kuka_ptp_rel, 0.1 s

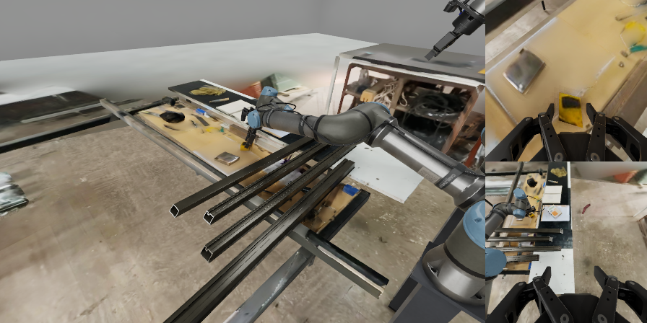R joints -73 -54 -110 -79 84 15, 368 -308 500, 48 2 -88, 1 -100 -1, 88. L joints -94 -166 -26 -64 106 -47, 947 122 32, 26 26 -93, 70 -72 0, 70. Camera 125 914 711, 60 -56 -57, -68 -73 0

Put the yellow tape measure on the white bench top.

L: PTP_REL {A1 0.00, A2 -0.06, A3 -0.01, A4 0.03, A5 0.00, A6 0.00}
L: GRIP(70.2)
